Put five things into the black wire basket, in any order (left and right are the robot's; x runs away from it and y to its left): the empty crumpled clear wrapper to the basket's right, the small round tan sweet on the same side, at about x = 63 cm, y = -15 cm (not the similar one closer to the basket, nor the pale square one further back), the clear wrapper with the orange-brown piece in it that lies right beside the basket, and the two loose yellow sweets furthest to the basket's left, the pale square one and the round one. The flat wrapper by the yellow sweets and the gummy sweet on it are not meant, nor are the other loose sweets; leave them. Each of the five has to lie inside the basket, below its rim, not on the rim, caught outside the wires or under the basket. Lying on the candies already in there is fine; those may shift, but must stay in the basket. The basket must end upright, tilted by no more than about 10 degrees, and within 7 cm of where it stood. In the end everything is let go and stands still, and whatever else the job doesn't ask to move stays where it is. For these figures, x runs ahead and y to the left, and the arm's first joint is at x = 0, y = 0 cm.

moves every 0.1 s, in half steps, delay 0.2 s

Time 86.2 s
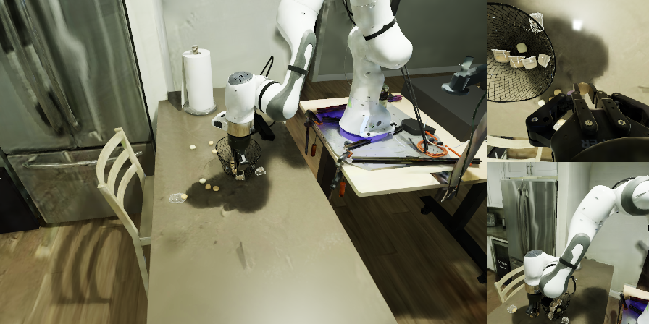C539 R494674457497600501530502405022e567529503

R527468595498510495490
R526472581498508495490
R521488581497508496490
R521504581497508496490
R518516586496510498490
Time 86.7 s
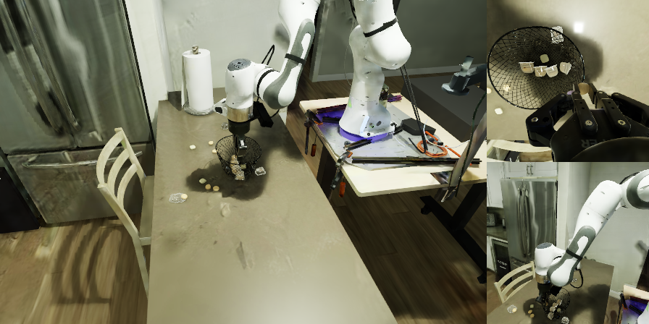C539 R494671472499600502522502403022e570525509

R516514569495506497490
R513532557495506497490
R512552547494506499490
R509572543496506500490
R510566532
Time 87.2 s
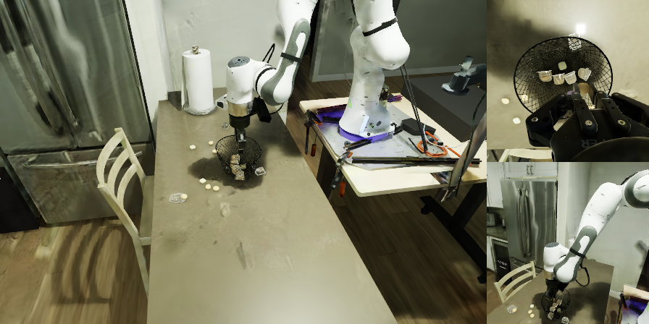C539 R495675485500600502515502401022e568525512

R508566524
R504560513
R502554510
R498548508
R495540506
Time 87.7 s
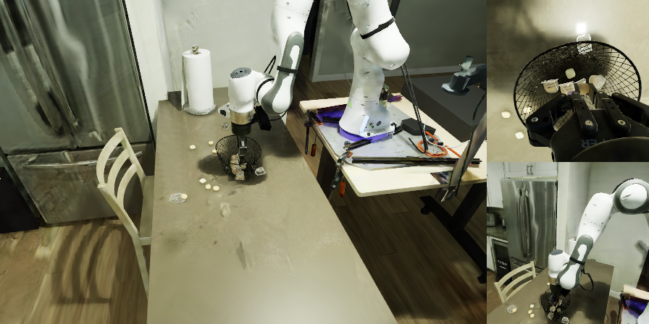C539 R496687491500600502512502401022e562530512

R494532503
R494526503
R495522502
R495522502
R496522503
